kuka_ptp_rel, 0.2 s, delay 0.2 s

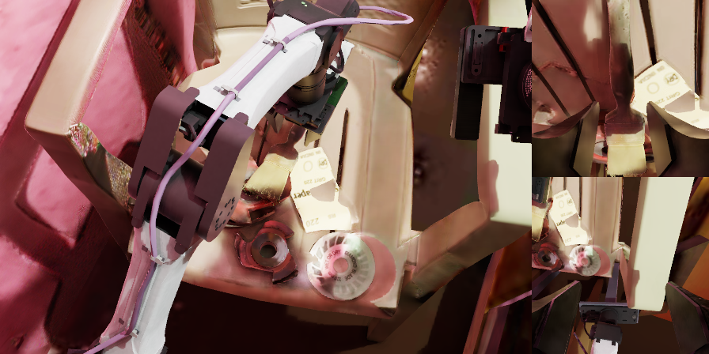R joints -11 86 110 -86 -6 -11, 279 -223 322, 48 2 -88, 2 -100 -1, 87. L joints -26 134 113 -64 0 -3, 397 -17 49, 9 -5 -99, -40 -92 1, 48. Camera 13 1 801, 37 3 -93, 7 -100 0

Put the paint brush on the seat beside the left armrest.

L: PTP_REL {A1 0.07, A2 0.53, A3 -0.42, A4 0.84, A5 0.21, A6 0.25}
L: GRIP(47.8)
